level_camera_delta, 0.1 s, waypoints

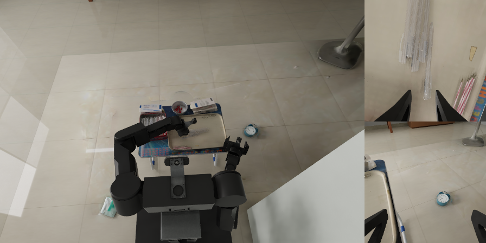R 321 1207 598, 34 30 89, 93 0 -36, 99. L -6 1221 666, 31 94 12, 32 2 -95, 28. Camera 1294, -2 85 52, 100 2 0

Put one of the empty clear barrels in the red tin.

R500500501499498500500 L501505501499502501501
